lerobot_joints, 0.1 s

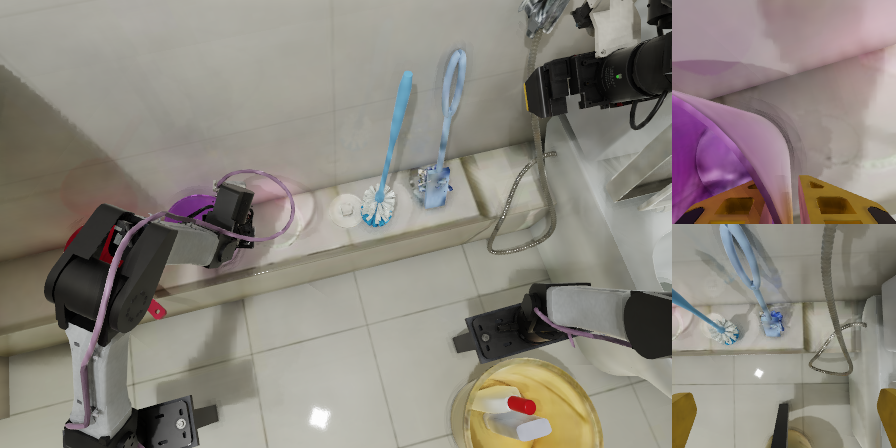R joints -13 77 97 -84 -7 -10, 273 -394 554, 46 1 -89, -2 -100 -2, 94. L joints -37 133 59 9 -16 -16, 363 133 131, 48 -3 -88, -26 -96 -11, 12. Camera 4 2 1078, 30 -8 -95, -26 -97 0
{"right_j1.pos": -13.5, "right_j2.pos": 77.0, "right_j3.pos": 97.2, "right_j4.pos": -83.7, "right_j5.pos": -6.6, "right_j6.pos": -10.3, "right_grip.pos": 100, "left_j1.pos": -36.6, "left_j2.pos": 132.6, "left_j3.pos": 58.6, "left_j4.pos": 8.7, "left_j5.pos": -15.6, "left_j6.pos": -16.3, "left_grip.pos": 13}

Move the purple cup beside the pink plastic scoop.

{"right_j1.pos": -13.5, "right_j2.pos": 77.0, "right_j3.pos": 97.2, "right_j4.pos": -83.7, "right_j5.pos": -6.6, "right_j6.pos": -10.3, "right_grip.pos": 100, "left_j1.pos": -36.1, "left_j2.pos": 132.6, "left_j3.pos": 59.4, "left_j4.pos": 11.2, "left_j5.pos": -14.2, "left_j6.pos": -15.8, "left_grip.pos": 0}
